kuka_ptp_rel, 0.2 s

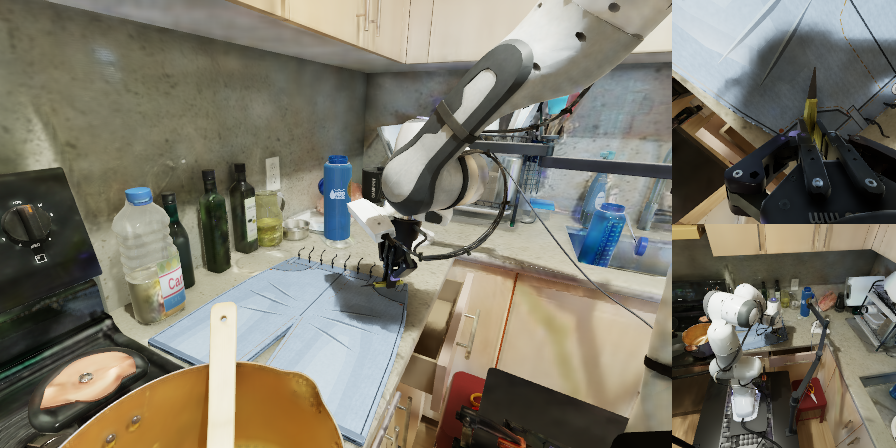R joints -5 -5 -26 -148 -2 152 100, 416 -238 68, 14 -4 -99, 76 -64 13, 14. Camera 201 372 432, 47 -81 -34, -86 -51 1

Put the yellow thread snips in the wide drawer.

PTP_REL {A1 0.29, A2 -2.47, A3 -4.59, A4 -3.34, A5 2.31, A6 3.88, A7 -13.66}
GRIP(0.1)
